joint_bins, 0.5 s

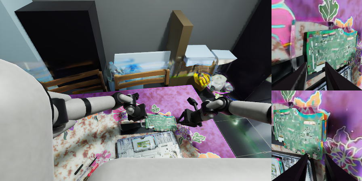R joints -36 48 -65 -77 96 33 -5, 446 -181 56, 20 52 -83, 0 -85 -53, 26. L joints -38 24 -68 -69 103 29 11, 474 12 59, 18 -53 -83, -2 -84 54, 27. Torso joints 720. Base. Camera 66 58 695, 69 0 -72, 0 -100 0

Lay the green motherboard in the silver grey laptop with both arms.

137 114 131 145 117 125 121 78 134 116 128 149 117 126 117 77 128 128 128 128
